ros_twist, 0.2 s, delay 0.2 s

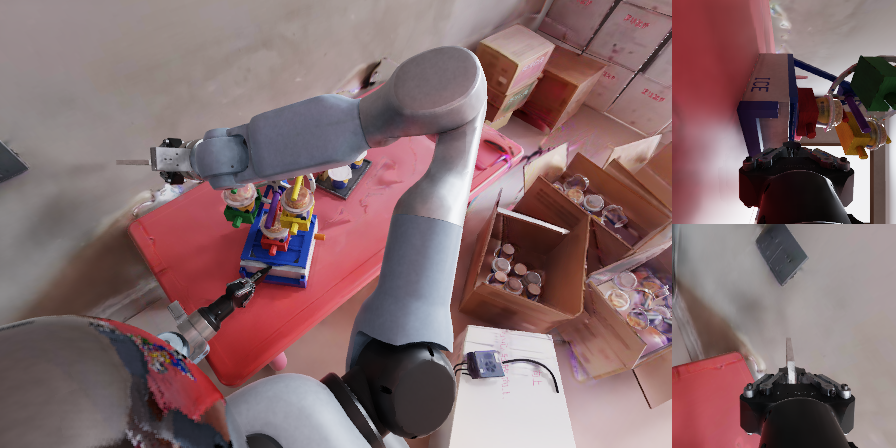R 658 -103 300, 80 32 -50, 60 -45 66, 11. L 405 -204 63, 17 -99 0, 0 0 100, 0. Camera -22 -100 883, 44 -33 -83, -59 -81 0

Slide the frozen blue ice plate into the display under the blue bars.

right_twist: {linear: {x: 0.000, y: 0.000, z: 0.000}, angular: {x: 0.00, y: 0.00, z: 0.00}}
right_gripper: {position: 0.000}
left_twist: {linear: {x: -0.018, y: 0.003, z: 0.004}, angular: {x: -0.02, y: 0.01, z: -0.04}}
left_gripper: {position: 0.000}
